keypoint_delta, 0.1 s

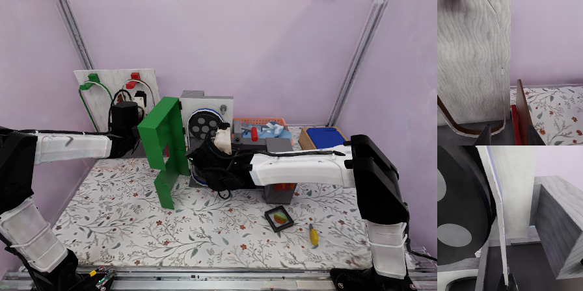R 13 440 512, 8 27 96, 100 0 -8, 2. L -261 421 671, 7 23 97, 100 -1 -7, 36. Camera 647, -1 64 77, 100 1 0

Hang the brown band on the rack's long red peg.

R500505513502501499493501500 L500500500496500500505500500
